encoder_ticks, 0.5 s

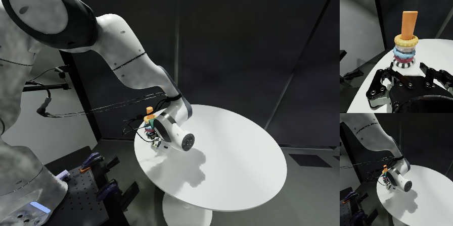R joints -16 38 -8 -118 73 104 24, 526 1 60, 20 88 -42, 98 -22 0, 88. Camera 187 -487 513, 60 63 -49, 72 -70 -2
1871,2480,1951,702,2880,3233,2326,88

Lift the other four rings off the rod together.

1899,2496,1974,700,2920,3266,2320,87
